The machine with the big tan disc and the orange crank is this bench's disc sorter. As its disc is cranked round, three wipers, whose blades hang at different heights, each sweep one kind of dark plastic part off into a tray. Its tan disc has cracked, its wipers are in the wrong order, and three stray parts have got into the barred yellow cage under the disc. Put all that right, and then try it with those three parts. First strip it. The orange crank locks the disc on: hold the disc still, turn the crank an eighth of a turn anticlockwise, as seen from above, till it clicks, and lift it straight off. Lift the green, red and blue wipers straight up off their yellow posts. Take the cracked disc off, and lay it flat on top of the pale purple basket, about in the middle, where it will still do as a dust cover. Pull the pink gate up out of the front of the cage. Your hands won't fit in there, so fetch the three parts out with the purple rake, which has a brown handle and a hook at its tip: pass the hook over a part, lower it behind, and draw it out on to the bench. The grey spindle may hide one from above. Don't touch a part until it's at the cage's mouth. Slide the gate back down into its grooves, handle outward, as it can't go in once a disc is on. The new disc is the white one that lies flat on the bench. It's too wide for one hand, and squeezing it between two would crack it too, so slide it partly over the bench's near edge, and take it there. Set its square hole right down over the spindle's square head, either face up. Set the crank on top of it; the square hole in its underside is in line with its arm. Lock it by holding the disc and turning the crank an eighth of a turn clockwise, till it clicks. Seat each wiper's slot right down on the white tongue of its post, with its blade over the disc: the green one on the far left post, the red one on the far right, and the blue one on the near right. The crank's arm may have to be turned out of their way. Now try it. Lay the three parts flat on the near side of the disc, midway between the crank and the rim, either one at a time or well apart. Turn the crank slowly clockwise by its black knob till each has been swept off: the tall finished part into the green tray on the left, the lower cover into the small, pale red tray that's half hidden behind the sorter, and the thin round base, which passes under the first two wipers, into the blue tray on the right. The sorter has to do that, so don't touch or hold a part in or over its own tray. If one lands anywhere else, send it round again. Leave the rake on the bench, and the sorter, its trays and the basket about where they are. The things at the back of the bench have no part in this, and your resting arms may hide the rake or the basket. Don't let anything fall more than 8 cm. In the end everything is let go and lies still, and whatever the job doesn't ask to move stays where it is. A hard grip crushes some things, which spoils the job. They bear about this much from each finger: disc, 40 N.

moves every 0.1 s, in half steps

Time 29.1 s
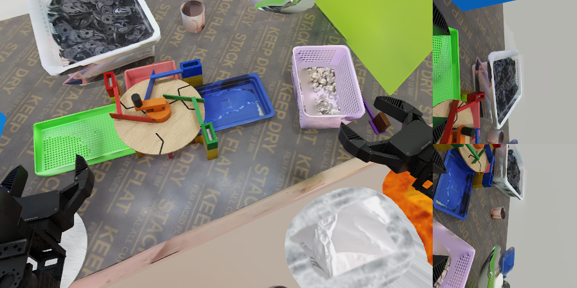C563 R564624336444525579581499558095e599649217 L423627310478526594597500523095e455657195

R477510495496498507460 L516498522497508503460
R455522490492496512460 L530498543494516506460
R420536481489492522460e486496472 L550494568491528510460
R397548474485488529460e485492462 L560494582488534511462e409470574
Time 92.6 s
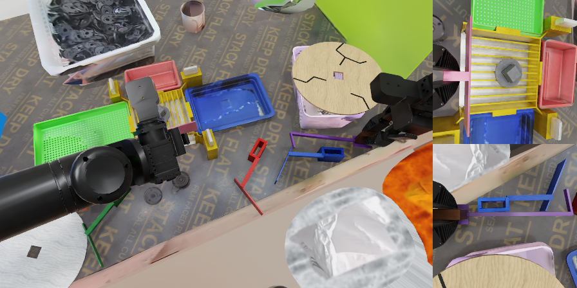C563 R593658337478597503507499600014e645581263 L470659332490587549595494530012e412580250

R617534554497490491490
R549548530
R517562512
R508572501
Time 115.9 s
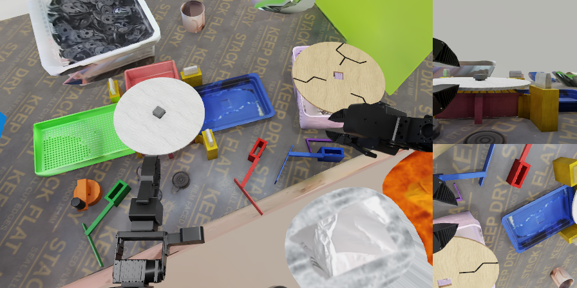C563 R560644336465577554520450584023e646581258 L461657323499504600500600496032e442650178

R378488480544482501500 L466446502476512503540
R378490480544482506500 L452464512461520504537
R393496479541484511500 L439462520460522508526e390452549
R407498477536484512500 L438462524462522509515
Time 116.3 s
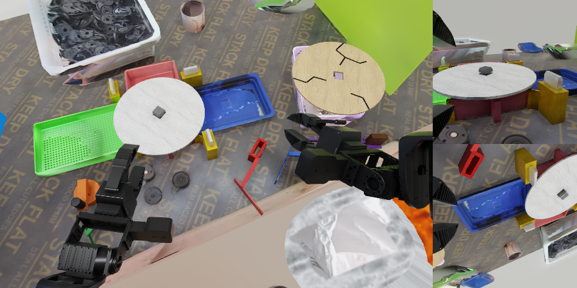C563 R537640335454552572516425564023e640583274 L453653324514534593496594466075e424643184

R437504480525488508500 L441468521460522508505
R457506484515492507500 L437472520458520508500
R445500489522492509500 L437474514458520508500
R423498490532488510500 L437476507460520508500
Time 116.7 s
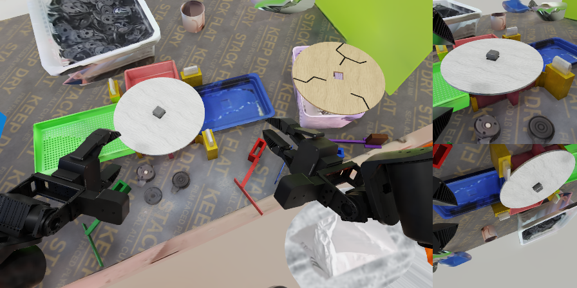C563 R527639333448536577518416551023e634586283 L444651325526560576486580441077e411633197

R400508485537488503500 L440482498458520508500
R385512485541490496500e369590595 L444486491456520507500
R373510485539490489500e351606574 L446488485456522507500
R378516487534498486500 L451490482456522505500
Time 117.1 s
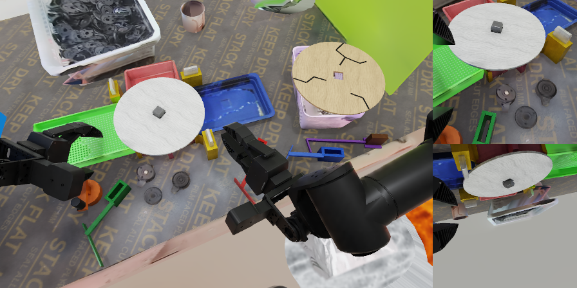C563 R501640331442511581511403521023e605604301 L432649320533585541469551420077e405621215

R383530490533498483500 L455492477456520505500
R392550491530498484500 L456494473456520505500
R426580495523500488500 L457502472456522505500e504438575
R453604496514500490500 L457508470455522504500e498416573
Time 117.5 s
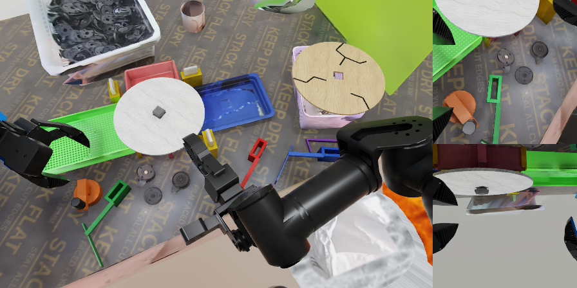C563 R482651330442500581502400502023e580618303 L424650313535593505454522414077e405611230

R482594498507502492500 L453534468456520507500
R496572499 L455556471460518508500
R500538500 L469564480475510507500
R501512498 L475556492489502507500
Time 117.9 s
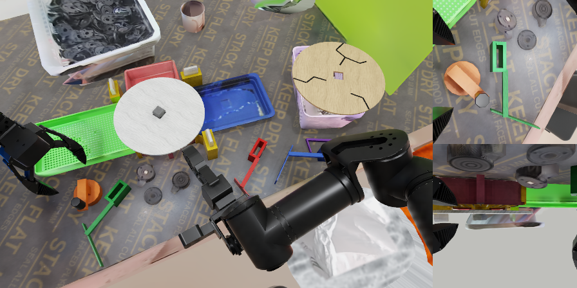C563 R481663330443500582500400500023e576623300 L418661308532593481444502417077e409600243

L492532498
L501512498e503492505
Le496488501
L494500498
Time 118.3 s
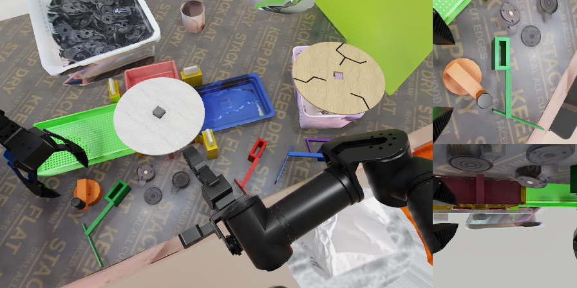C563 R481663330443500582500400500023e576623300 L417664308531593479444500417077e411600245

L497500501
hold
hold
hold
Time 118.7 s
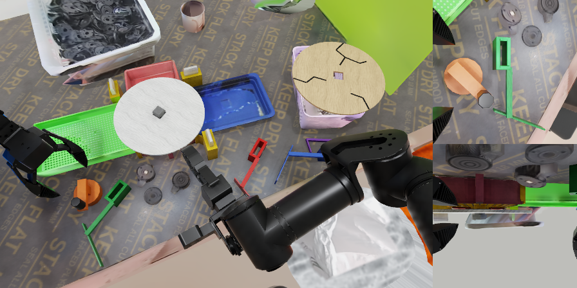C563 R480663329443500582500400500023e576623300 L417664308531593479444500417077e411600245

hold
R496504505 L511522491
R492508512500498500500 L522546484500498500500
R493508517 L519556479
R492504518 L513552485e494506492
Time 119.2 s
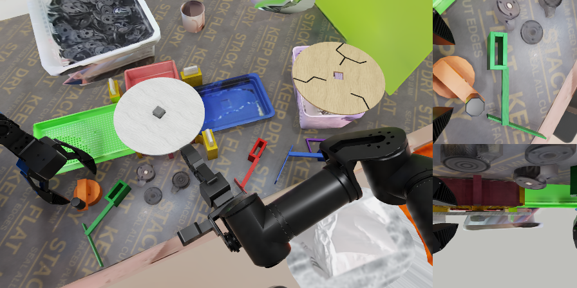C563 R479664331442500581500400500023e575622301 L420670306531593480445501416077e409602242

R487502521 L504540493e501500503
R485500527 L495530494
R485500527 L498514499499498502460
R485500527 L501506498499498502460
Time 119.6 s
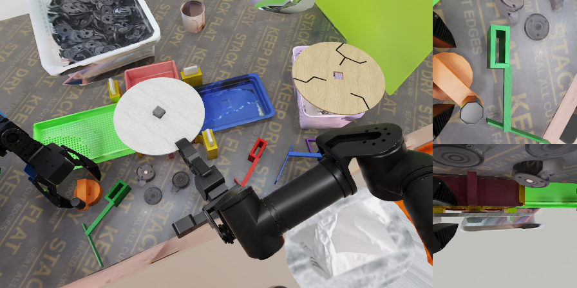C563 R476664336442500581500400500023e573620302 L421676305531593480446500416066e410602243

R491500516500500500477 L501502498500500500460
R498498508500500500477 L500502500500500500460
R501500503500500500485 L500502500500500500460
R501500503500500500495 L500502500500500500460e499490502
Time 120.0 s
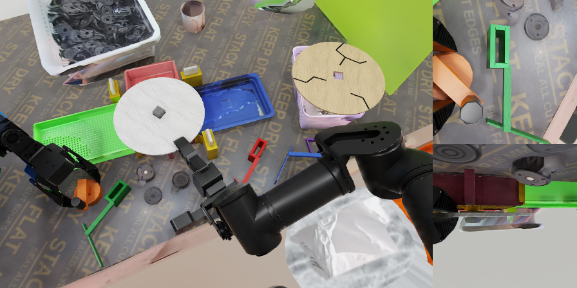C563 R475664337442500581500400500005e572620303 L421676305531593480446500416062e410602243

R501500503500500500495 Le499490502
R501500503500500500495
hold
hold
L501478503500494500490
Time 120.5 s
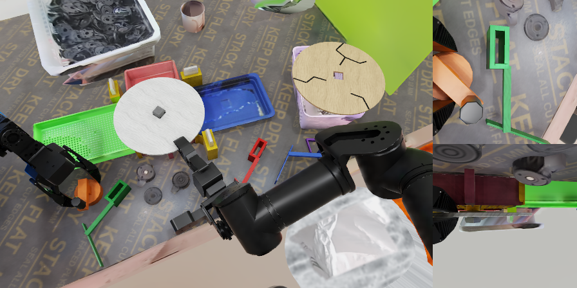C563 R475664337442500581500400500005e572619303 L421676305531593480446500416062e409601242

L506456506500490500490
L521444526503472499490
L537446543503452499490
L542450545503448499490
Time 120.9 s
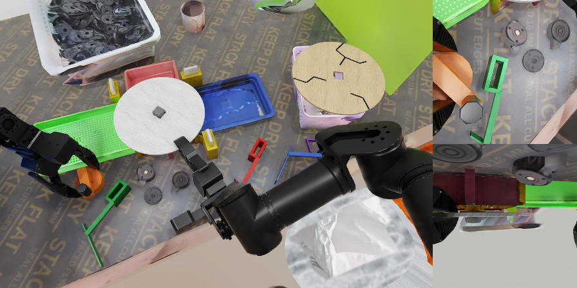C563 R475664337442500581500400500005e572619303 L425668311535593488471499404062e403596236

L542454545503450499490
L541456542503448499490
L541456542503448499490
L542456541503450499490
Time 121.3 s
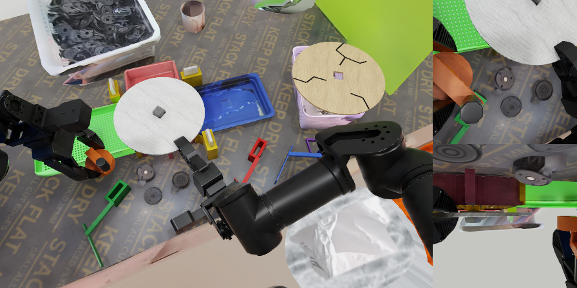C563 R475664337442500581500400500005e572619303 L432660320536593504512499401062e401592233

L542458541503448499490
L541462536503448499490
L544466533502450501490
L543470528500450500490
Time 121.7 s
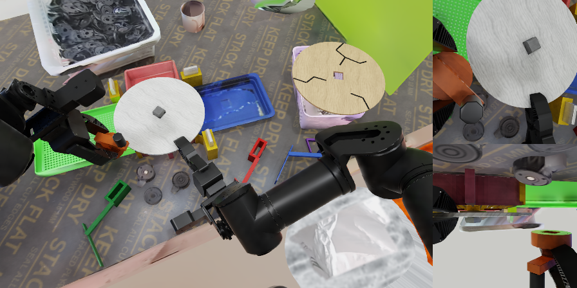C563 R475664337442500581500400500005e572619303 L439653328532593519551500414062e403591237

L545472525501450498490
L542480520501448498490
L543482518500448500490
L547484517501450498490
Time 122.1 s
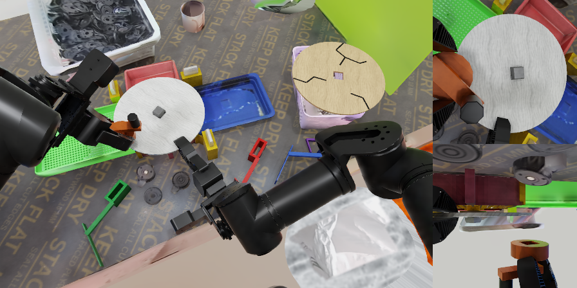C563 R475664337442500581500400500005e572619303 L447650333522593530579501439062e410595245

L548486515499450496490
L532482525500436500490e533476540
L544474535500424500490e533476540
L551474552498412499490e540478544
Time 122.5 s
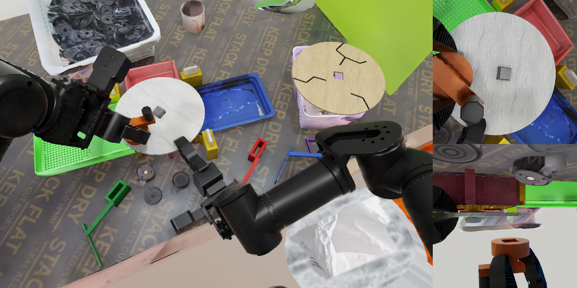C563 R475664337442500581500400500005e572619303 L452651336518592535589500454062e413594249

L545480565496400501490e551486550
L535496589491394501490e577490567
L524516604485394501490e606490582
L513538580484420503490e596496568
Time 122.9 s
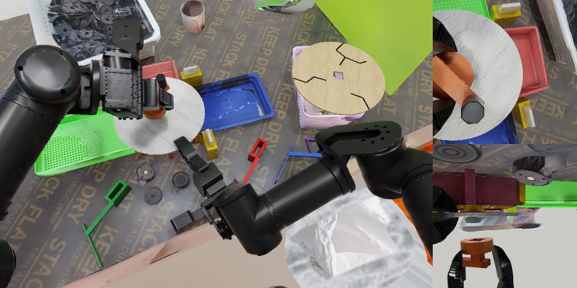C563 R475664337442500581500400500005e572619303 L462651353499592540600498508062e425593259

L506546542490464505490e562502536
L491524516497488503490
L497506503
hold
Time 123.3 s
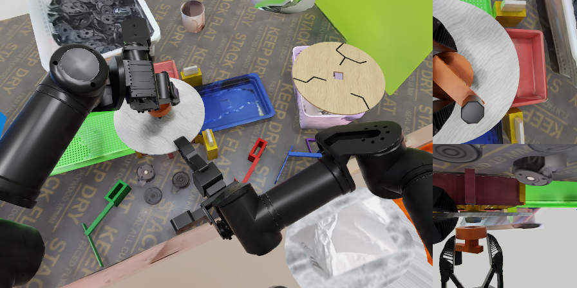C563 R475664337442500581500400500005e572619303 L462655357494593537598499518062e432594263

hold
hold
hold
hold
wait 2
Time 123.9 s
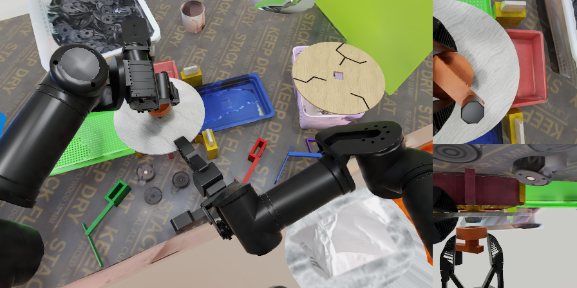C563 R475664337442500581500400500005e572619303 L462655357494593537598500519062e432594263

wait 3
L499508496
L498516493498498499490
L498516493
L501514498
